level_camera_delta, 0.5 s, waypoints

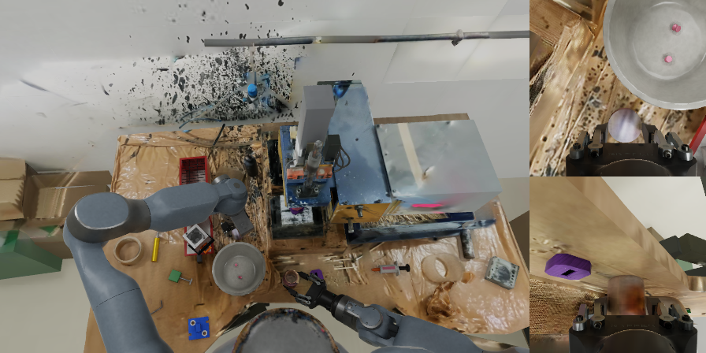R 88 1158 244, -72 47 51, -57 0 -82, 52. L -88 1169 406, 0 100 1, -85 1 -53, 46. Camera 1187, 0 88 47, 100 -1 0

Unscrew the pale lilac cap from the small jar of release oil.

R500500500500500500458 L501504500500500500454
